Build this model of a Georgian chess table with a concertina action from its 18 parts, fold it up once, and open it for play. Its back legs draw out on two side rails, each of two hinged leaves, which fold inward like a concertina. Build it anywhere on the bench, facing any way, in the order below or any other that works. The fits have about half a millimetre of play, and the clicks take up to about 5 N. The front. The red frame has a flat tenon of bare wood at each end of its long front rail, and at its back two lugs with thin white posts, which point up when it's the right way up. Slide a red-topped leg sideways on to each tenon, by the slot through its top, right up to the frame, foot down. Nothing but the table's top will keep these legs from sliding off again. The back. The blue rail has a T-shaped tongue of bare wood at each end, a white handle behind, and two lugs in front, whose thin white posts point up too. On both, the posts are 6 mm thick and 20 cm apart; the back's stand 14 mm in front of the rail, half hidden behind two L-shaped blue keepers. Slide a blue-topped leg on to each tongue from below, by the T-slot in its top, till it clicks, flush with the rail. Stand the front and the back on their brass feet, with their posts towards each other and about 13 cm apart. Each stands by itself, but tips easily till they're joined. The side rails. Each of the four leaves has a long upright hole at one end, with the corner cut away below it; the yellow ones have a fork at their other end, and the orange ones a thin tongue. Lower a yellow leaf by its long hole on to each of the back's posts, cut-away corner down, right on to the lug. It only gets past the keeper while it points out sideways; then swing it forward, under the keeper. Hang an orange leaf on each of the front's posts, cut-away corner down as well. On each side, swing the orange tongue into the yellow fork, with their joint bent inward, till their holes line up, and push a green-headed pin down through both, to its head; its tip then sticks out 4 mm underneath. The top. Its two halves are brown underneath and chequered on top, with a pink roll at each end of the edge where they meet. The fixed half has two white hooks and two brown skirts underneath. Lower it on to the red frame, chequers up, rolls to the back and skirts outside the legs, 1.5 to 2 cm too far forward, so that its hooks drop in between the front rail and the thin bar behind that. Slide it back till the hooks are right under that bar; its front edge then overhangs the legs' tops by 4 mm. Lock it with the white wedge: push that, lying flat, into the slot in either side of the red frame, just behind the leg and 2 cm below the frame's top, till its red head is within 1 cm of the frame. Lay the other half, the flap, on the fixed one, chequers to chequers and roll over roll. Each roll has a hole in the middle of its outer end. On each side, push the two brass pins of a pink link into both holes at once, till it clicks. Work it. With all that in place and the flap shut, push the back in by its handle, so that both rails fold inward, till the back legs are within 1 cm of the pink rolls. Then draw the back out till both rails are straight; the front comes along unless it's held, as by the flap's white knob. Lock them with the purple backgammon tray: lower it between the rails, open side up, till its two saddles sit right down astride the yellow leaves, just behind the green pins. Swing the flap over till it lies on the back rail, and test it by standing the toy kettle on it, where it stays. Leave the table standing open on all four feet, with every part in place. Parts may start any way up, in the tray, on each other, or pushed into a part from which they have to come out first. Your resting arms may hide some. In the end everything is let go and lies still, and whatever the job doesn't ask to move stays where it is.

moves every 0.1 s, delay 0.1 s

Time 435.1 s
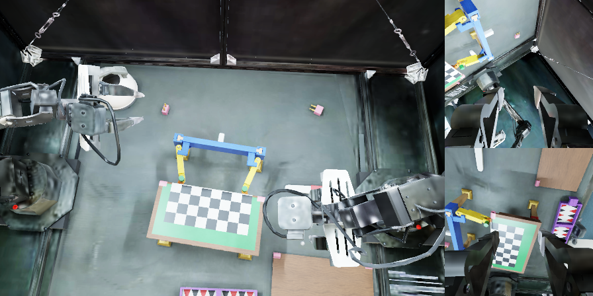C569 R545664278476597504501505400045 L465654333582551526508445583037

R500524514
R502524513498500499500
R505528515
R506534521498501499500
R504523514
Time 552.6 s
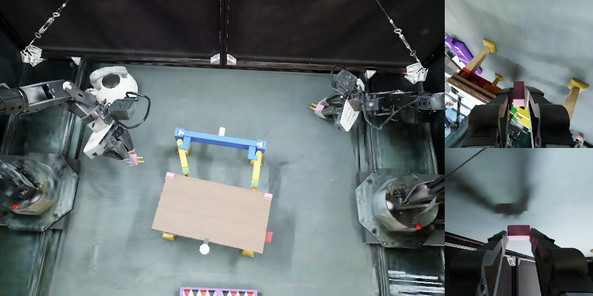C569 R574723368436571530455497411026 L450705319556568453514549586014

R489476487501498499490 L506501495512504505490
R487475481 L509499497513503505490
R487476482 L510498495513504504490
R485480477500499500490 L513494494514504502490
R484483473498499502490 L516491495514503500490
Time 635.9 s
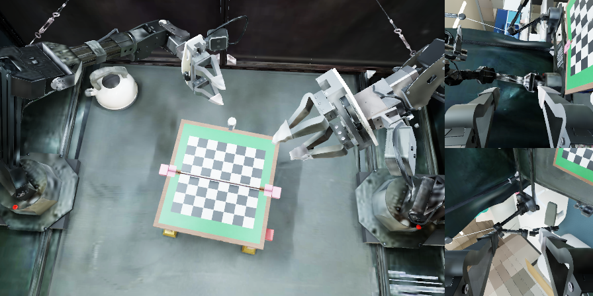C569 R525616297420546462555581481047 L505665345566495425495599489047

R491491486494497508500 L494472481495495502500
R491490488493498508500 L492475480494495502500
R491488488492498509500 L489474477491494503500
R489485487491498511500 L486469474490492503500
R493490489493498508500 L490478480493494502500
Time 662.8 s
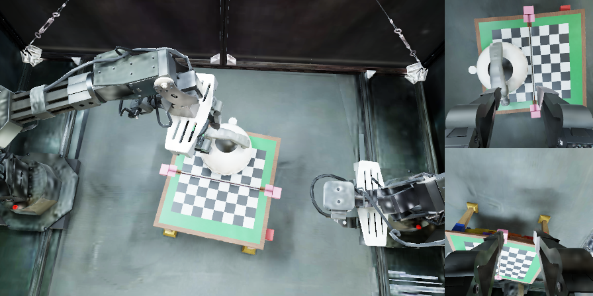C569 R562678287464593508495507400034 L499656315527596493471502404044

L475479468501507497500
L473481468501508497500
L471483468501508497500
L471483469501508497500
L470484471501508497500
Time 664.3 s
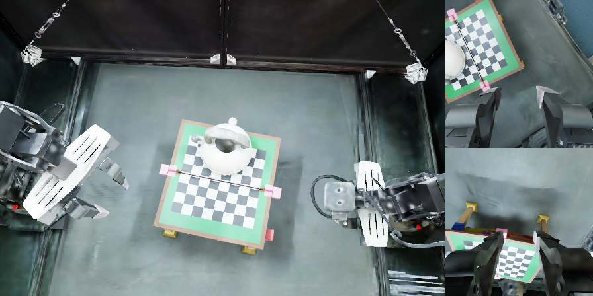C569 R562677287464593508496507400034 L459643283533593485440508421044

L489501494500503500500
L490502495
L489502495500503500500
L491502495
L492501496500502500500
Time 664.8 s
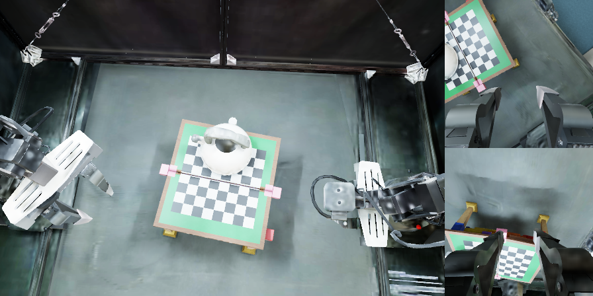C569 R562677287464593508496507400034 L453643280533593483436509423044

L493501496
L493501496500502500500
L493502496
L496502497
L499502498
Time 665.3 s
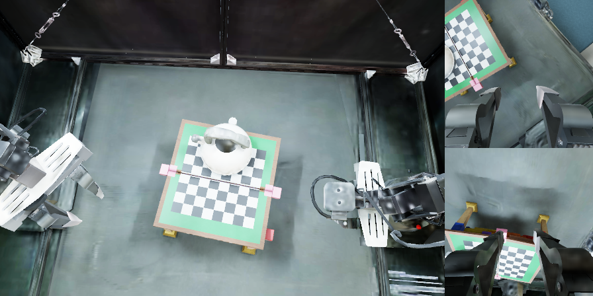C569 R562677287464593508496507400034 L449643279534592482434510425044

L501501499
L501502498
L502501498
L502502499
hold
hold
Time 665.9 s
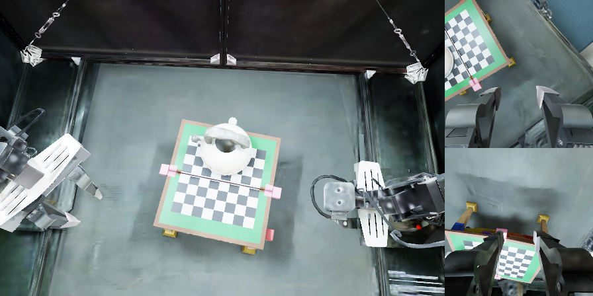C569 R562677287464593508496507400034 L449643279534592482434509425044

hold
hold
hold
hold
hold
hold
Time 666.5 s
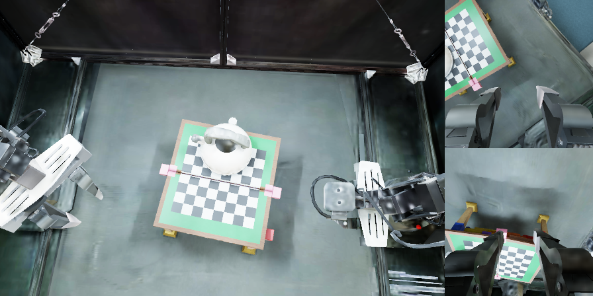C569 R562677287464593508496507400034 L449643279533593482434509425044

hold
hold
hold
hold
hold
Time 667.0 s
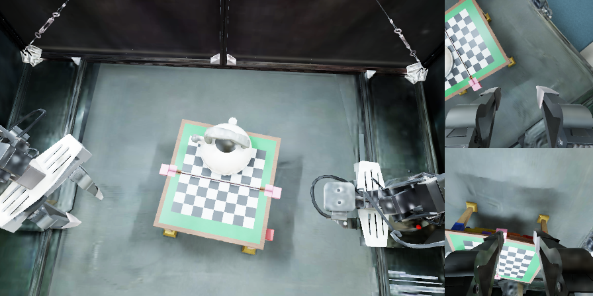C569 R562677287464593508496507400034 L449643279533593482434509425044

done
